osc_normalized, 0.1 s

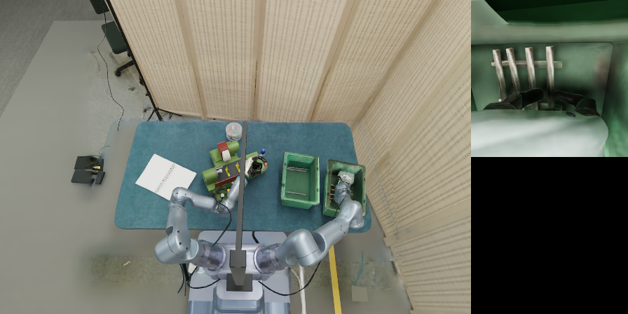R 429 -546 25, -27 6 -96, 94 -20 -27, 15, tips 0 106 102, -20 122 130, -26 79 87, -42 75 79, -59 69 78. L 447 -121 235, 16 -99 0, 99 16 0, 22, tips 1 94 114, 21 119 144, 30 69 105, 44 68 91, 58 62 77. Camera -152 -7 1407, 48 3 -88, 3 -100 -2

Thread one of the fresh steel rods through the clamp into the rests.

[0.001, 0.002, -0.018, 0.000, 0.000, 0.000, 0.57, 0.000, 0.000, 0.000, 0.000, 0.000, 0.000, 0.000, 0.000, 0.000, 0.000, 0.000, 0.000, 0.000, 0.000, 0.000, 0.000, 0.000, 0.000, 0.000, 0.000, 0.000, 1.00, 0.000, 0.000, 0.000, 0.000, 0.000, 0.000, 0.000, 0.000, 0.000, 0.000, 0.000, 0.000, 0.000, 0.000, 0.000]
